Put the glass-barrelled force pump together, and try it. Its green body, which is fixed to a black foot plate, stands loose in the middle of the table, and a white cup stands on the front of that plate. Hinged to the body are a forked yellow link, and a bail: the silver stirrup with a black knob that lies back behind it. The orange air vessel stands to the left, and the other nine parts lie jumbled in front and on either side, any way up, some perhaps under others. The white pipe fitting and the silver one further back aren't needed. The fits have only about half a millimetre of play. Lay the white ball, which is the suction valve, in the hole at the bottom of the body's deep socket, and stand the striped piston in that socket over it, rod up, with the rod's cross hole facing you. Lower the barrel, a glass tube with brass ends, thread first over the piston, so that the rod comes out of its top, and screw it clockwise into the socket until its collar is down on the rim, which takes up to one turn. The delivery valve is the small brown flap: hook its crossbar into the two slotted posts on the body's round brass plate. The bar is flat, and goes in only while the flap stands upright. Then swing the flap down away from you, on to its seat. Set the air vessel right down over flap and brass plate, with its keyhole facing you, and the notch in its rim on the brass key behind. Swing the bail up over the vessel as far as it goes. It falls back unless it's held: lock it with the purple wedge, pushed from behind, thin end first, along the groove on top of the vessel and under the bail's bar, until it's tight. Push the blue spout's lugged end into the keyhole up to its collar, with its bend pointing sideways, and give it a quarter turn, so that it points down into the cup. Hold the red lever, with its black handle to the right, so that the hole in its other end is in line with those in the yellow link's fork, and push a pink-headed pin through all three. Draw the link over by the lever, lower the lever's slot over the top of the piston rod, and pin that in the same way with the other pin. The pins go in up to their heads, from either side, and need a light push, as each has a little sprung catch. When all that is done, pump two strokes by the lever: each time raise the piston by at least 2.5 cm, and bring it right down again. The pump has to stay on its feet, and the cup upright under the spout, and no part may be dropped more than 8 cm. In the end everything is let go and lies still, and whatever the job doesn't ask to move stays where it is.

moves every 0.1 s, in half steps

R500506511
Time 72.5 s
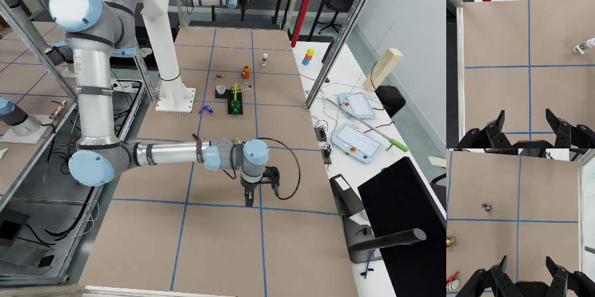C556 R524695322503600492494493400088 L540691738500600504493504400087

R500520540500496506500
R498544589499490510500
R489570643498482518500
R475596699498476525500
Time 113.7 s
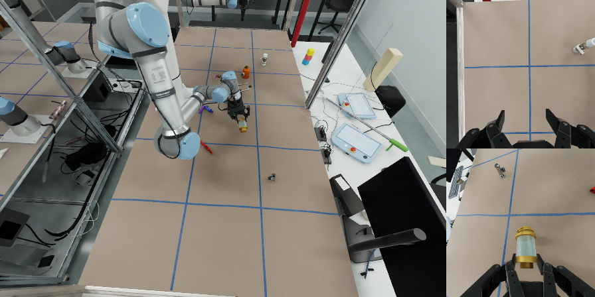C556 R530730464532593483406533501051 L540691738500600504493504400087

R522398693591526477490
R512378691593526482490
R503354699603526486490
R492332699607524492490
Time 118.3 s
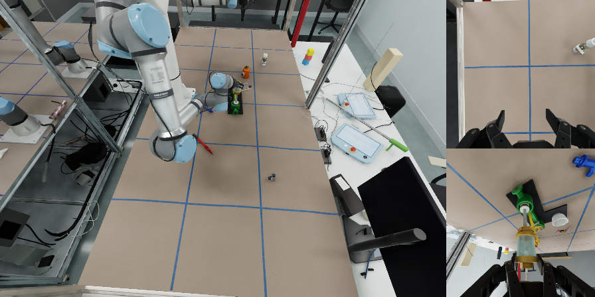C556 R522696513540558571413499550051 L540691738500600504493504400087

R499548502
R500550500
R500550500
R500542500
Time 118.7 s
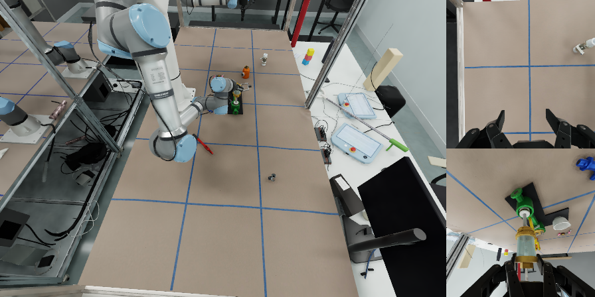C556 R522702512540558571413499550051 L540691738500600504493504400087

R499540502
R499538502
R499536502
R499536502
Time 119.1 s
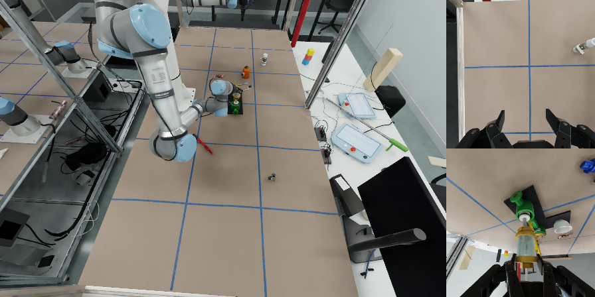C556 R522707512540558571413499550051 L540691738500600504493504400087

R499528502
R500526500
R502524501
R502524501
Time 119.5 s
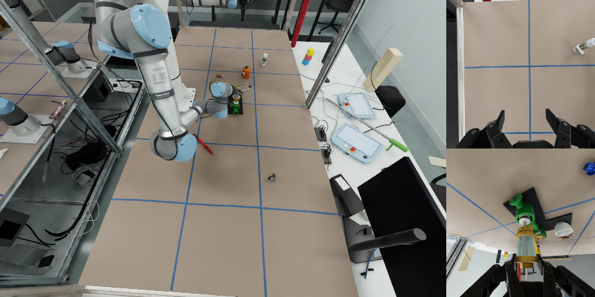C556 R522710512540558571413499550051 L540691738500600504493504400087

R501518503
R499518502
R499518502
R499518502
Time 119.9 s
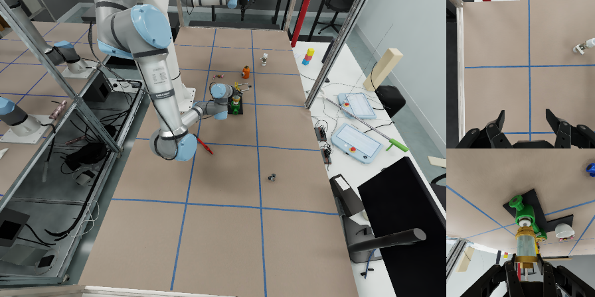C556 R522712513540558571413499550051 L540691738500600504493504400087

R499518502
R500514500
R500514500
R500512500
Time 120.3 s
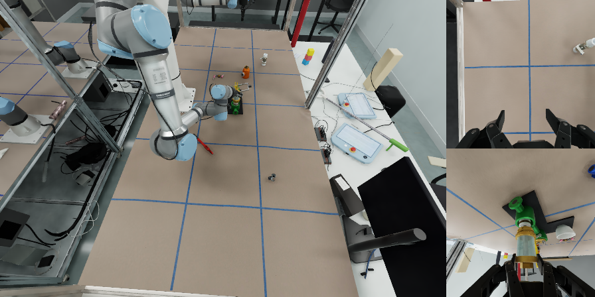C556 R522714512540558571413499550051 L540691738500600504493504400087

R501512503
R501512503
R501512503
R499510502
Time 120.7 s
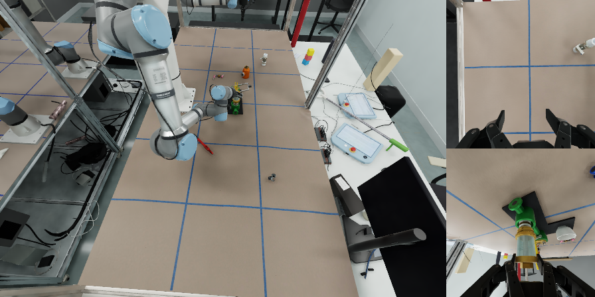C556 R522715513540558571413499550051 L540691738500600504493504400087

R500510500
R500508500
R500508500
R499508502
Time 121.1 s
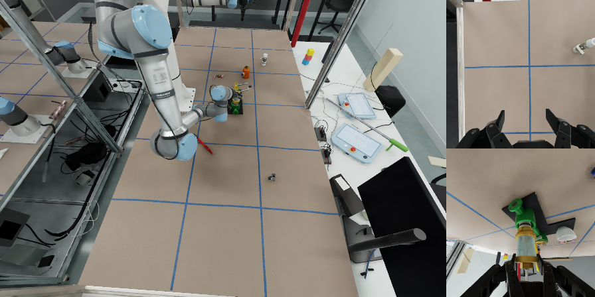C556 R522716512540558571413499550051 L540691738500600504493504400087

R499508502
R499510502
R499510502
R502510501
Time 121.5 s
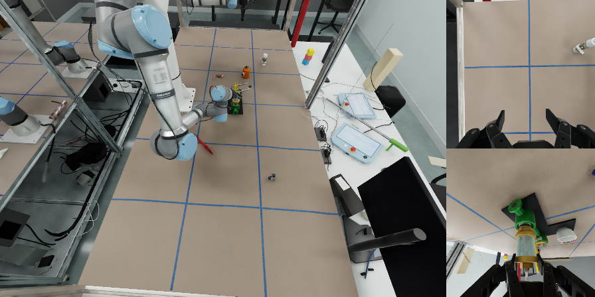C556 R522717513540558571413499550051 L540691738500600504493504400087

R502508501
R502506501
R499504502
hold
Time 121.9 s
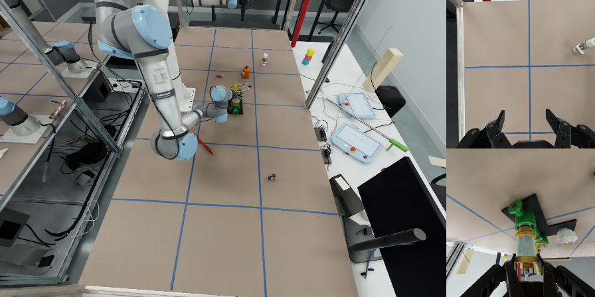C556 R522718513540558571413499550051 L540691738500600504493504400087

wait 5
R501502498
R499504497
R499506497
R499506497
R499506497
R499508497
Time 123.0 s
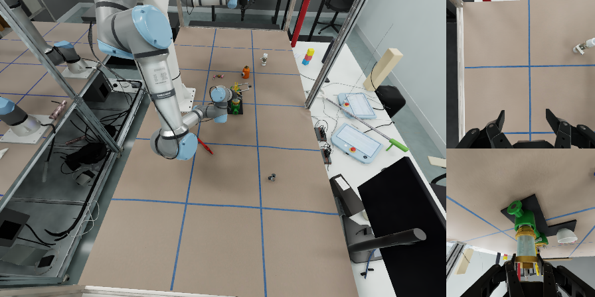C556 R522719513540558571413499550051 L540691738500600504493504400087

R499508497
R499508497
R499508497
R499508497
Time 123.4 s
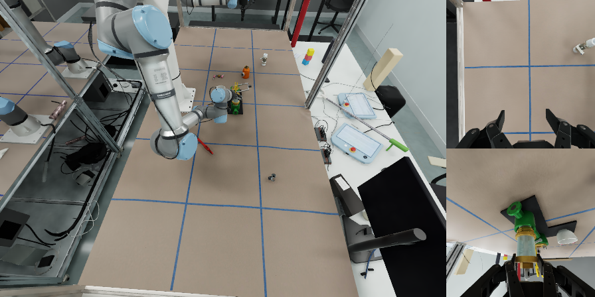C556 R522720513540558571413499550051 L540691738500600504493504400087

R501506498501500498518
R501504498501500498518
R501502498501500498518
R501502498500500500518
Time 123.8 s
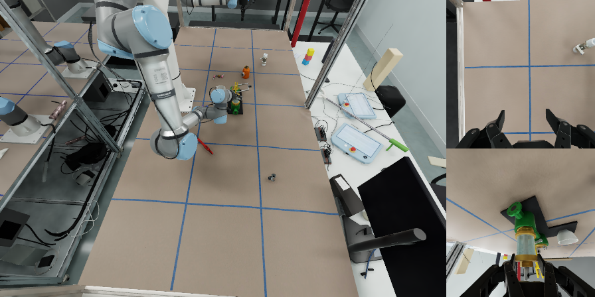C556 R522720513540558571413499550062 L540691738500600504493504400087

R501502498500500500513
hold
hold
hold
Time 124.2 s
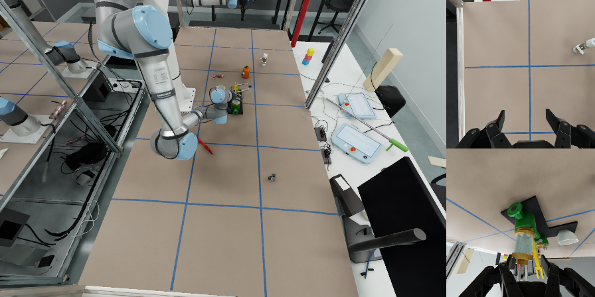C556 R522720512540558571413499550069 L540691738500600504493504400087

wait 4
R499500497487502508500
R499502497473502516500
R499502497460502522500
R499502497452500527500
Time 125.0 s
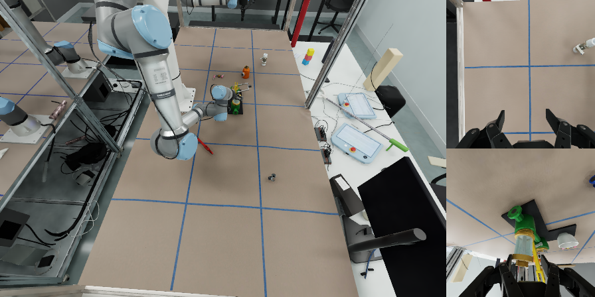C556 R521721512537566565414499550069 L540691738500600504493504400087

R499500497447500530500
R497498497446500532500
R498498495444500531500
R498496495444500531500
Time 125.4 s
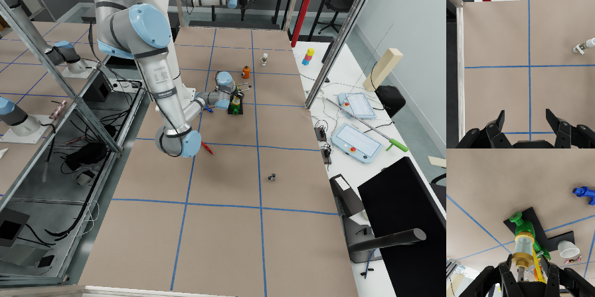C556 R521722511527583548414499550069 L540691738500600504493504400087

R498496495444500531500
R495496496445500534500
R495496496445500534500
R495496496445500534500
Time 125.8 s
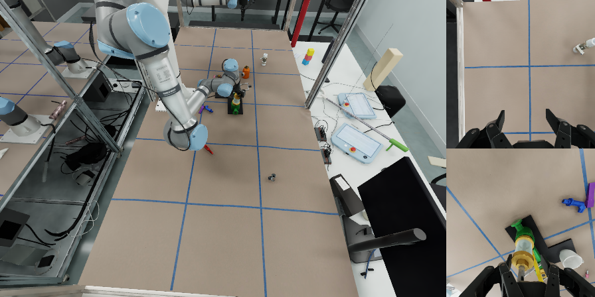C556 R521722511515595527414499551069 L540691738500600504493504400087

R497496497444500533500
R498496495444500533500
R497496497458500523500
R499494497471500515500
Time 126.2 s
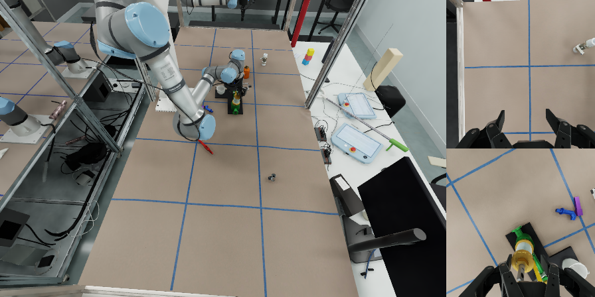C556 R520723510502600505414499551069 L540691738500600504493504400087

R498494499484500509500
R500496500492500504500
R502496501
hold
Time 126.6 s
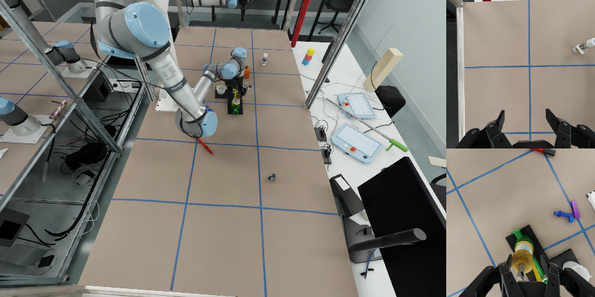C556 R520722510500600500414500551069 L540691738500600504493504400087

hold
hold
hold
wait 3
R504502499501500509508
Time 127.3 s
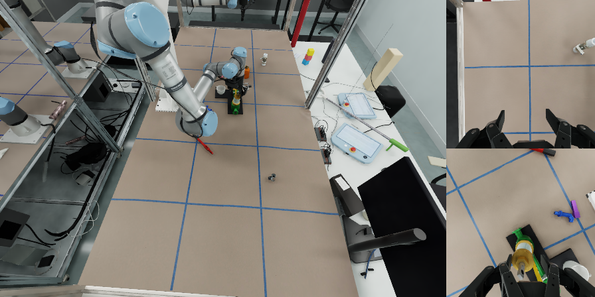C556 R521722510500600500414500551069 L540691738500600504493504400087

R507504498500500517508
R511506500499500525508
R513504500499500527508
R509502499498500523460
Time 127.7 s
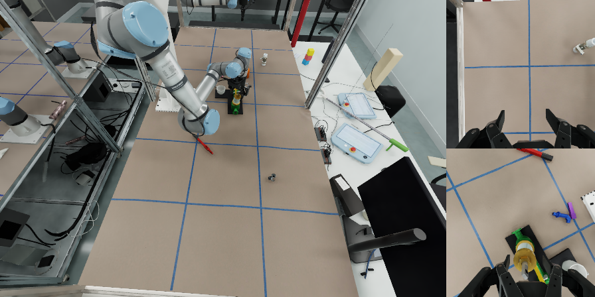C556 R522722510492600500414493551077 L540691738500600504493504400087

R506502500501500515460
R503500499501500509460
hold
R500500500499500502460
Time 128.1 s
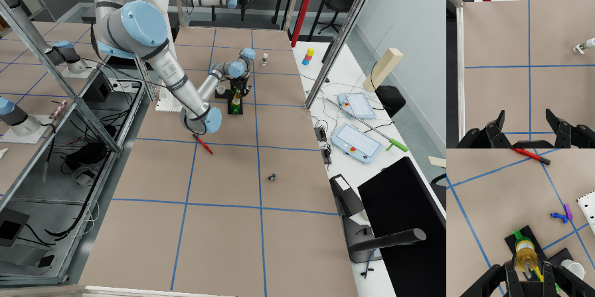C556 R522722510487599500415489551051 L540691738500600504493504400087

R499500502499500502460
R499500502499500502460
R499500502499500502460
hold
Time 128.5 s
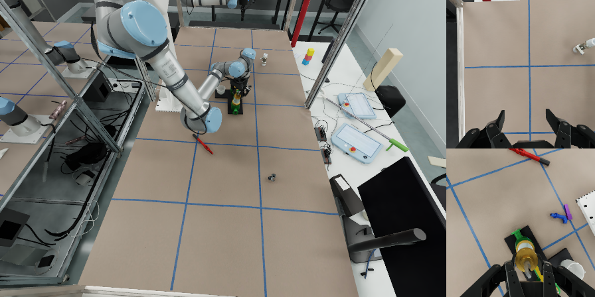C556 R523722510486599500415488551051 L540691738500600504493504400087

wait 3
R500496500
R500492500
R496486501501500492490
R494482500501500485490
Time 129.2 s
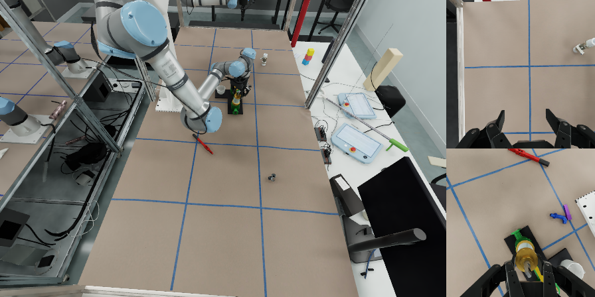C556 R522722510486599500415488551051 L540691738500600504493504400087

R489478500502500477490
R483480500500500470490
R485484499500500477490
R490488499500500483490
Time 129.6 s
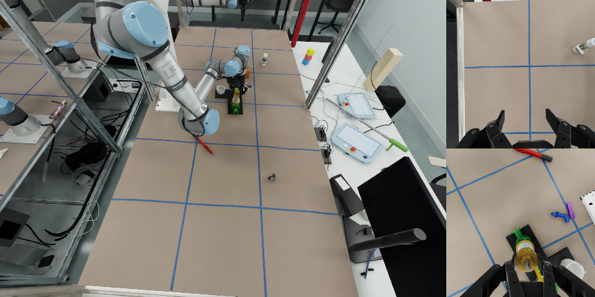C556 R521719510495600500414496551051 L540691738500600504493504400087

R492494499500500489490
R496498499
hold
hold
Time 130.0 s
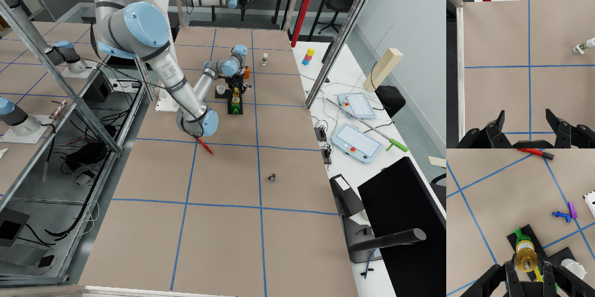C556 R520719510500600500414500551051 L540691738500600504493504400087

hold
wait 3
R500502500
R500506500503500499490
R501508498
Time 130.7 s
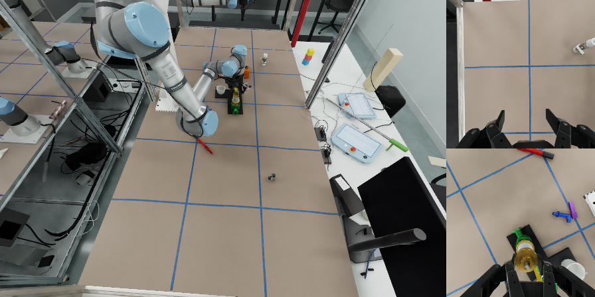C556 R520719510500600500414500551051 L540691738500600504493504400087

R501508498
R499508497
R498508499
R498508499
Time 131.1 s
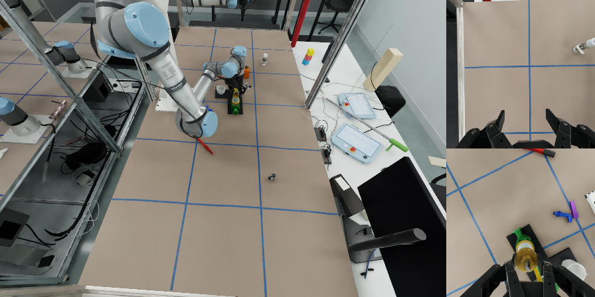C556 R520720510501600501414500551051 L540691738500600504493504400087

R500508500
R500506500501502498517
R500506500501502498518
R500504500501500498518
